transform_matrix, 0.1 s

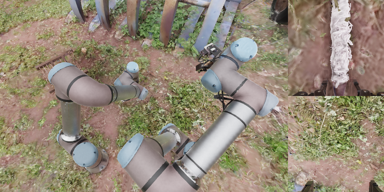R 374 -359 444, 45 -1 -89, 4 100 1, 88. L 551 58 25, 14 3 -99, 66 74 11, 42. Camera -145 -40 1075, 51 2 -86, 0 -100 -2
right matrix: -0.890 0.036 0.454 0.374 0.036 0.999 -0.007 -0.359 -0.454 0.010 -0.891 0.444; gripper: 0.088
left matrix: -0.736 0.664 0.135 0.551 0.673 0.740 0.027 0.058 -0.082 0.111 -0.990 0.025; gripper: 0.042

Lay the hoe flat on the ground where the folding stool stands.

left matrix: -0.736 0.664 0.135 0.550 0.672 0.740 0.026 0.059 -0.082 0.110 -0.991 0.021
